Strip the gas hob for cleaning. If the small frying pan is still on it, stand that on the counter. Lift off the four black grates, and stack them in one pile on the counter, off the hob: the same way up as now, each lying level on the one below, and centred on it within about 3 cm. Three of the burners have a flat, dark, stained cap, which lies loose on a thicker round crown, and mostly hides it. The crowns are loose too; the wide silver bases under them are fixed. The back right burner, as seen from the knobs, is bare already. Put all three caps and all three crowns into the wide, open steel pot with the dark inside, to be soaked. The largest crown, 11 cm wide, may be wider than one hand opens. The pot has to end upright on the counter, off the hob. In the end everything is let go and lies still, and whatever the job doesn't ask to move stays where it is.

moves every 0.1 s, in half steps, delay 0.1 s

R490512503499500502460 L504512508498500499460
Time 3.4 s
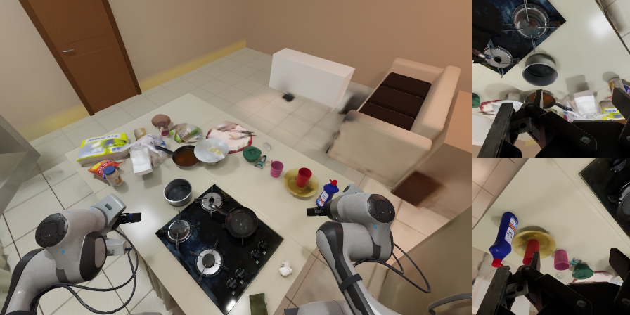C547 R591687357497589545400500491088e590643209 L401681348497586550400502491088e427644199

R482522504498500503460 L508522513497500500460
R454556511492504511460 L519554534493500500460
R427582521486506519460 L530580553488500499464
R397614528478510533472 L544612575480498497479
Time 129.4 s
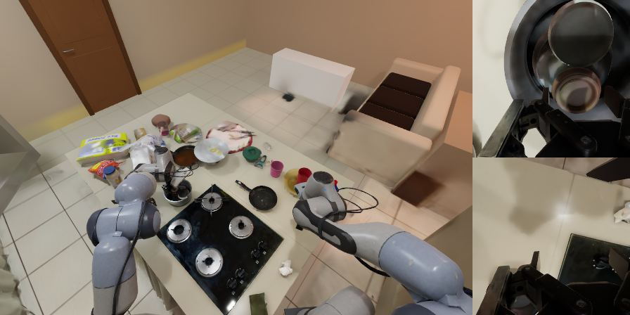C547 R583731366500600500455500411088e605619258 L410770439500600500451500413072e415655330

L504502498
L504500498
L504500498
hold
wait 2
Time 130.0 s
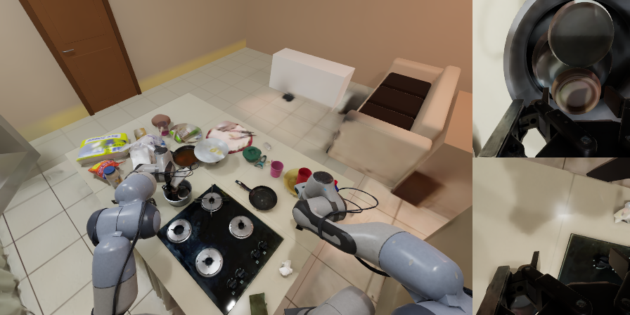C547 R583731366500600500455500411088e605619258 L410770439501600500451500413072e415655330

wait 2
L504488495
L508476493
L514456488
L519436482
L530408473500504500500
L542390464499506502500
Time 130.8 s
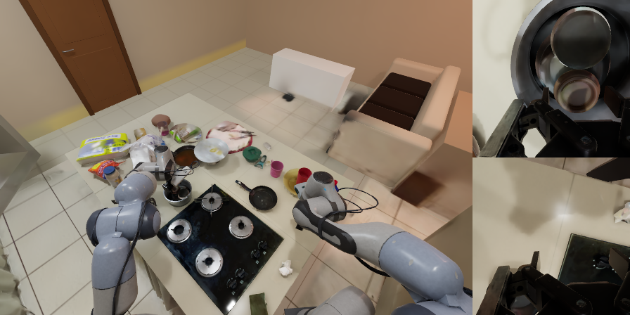C547 R583731366500600500455500411088e605619258 L412766439501600500450500413072e416653328

L580398463499528502463
L614412465500548500463
L641450475500572500463
L648484486500586503479
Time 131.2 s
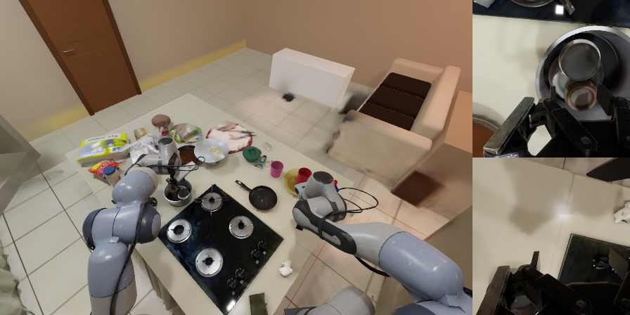C547 R583731366500600500455500411088e605619258 L425751437503600499437501422048e420647324

L645508496501592506495
L639518504501594506500
L628518516502586507500
L616516525502576507500
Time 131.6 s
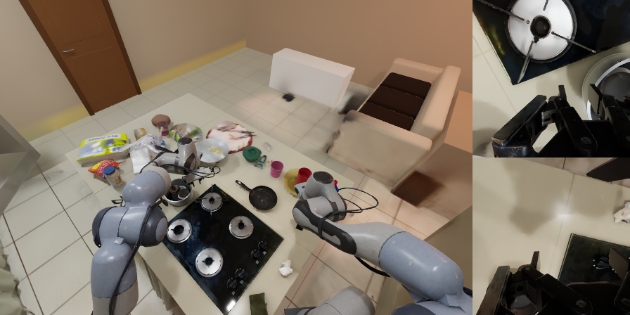C547 R583731366500600500455500411088e605619258 L450750435503600498409502459035e426647324

L594514528504558505500
L578512529502544504500
L551508526502528504500
L530506523504518505500
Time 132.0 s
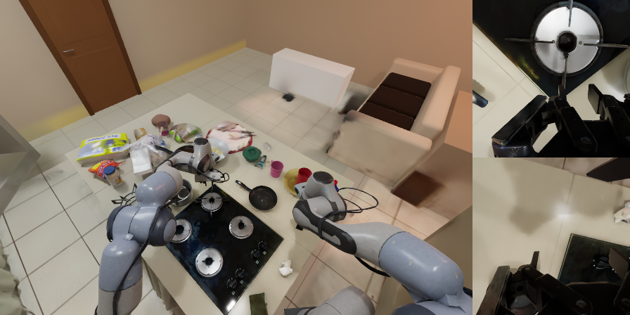C547 R583731366500600500455500411088e605619258 L467752436503600497401502488035e431652327

L510502520504510505500
L499500514504506505500
L493498512504504505500
L493498510502502507500
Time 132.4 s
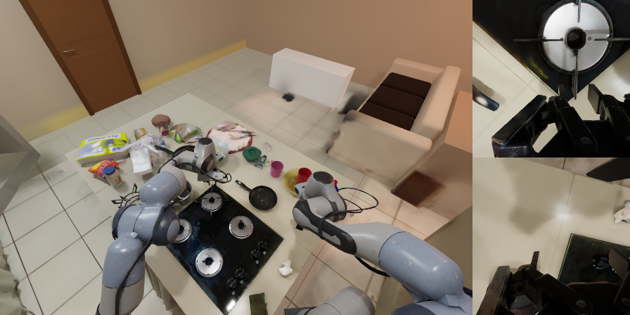C547 R583731366500600500455500411088e605619258 L470753438503600498400503494035e433655329

L491498508501502506500
L491498508
L497500508
L498502506
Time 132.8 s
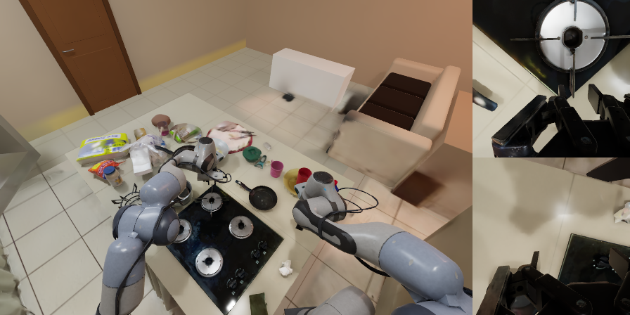C547 R583731366500600500455500411088e605619258 L469753438501600498400501495035e433655329

hold
hold
hold
hold
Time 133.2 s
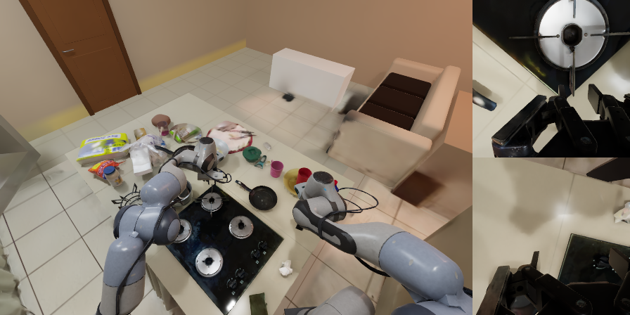C547 R583731366500600500455500411088e605619258 L469753439500600498400500496035e433656329

hold
hold
hold
hold
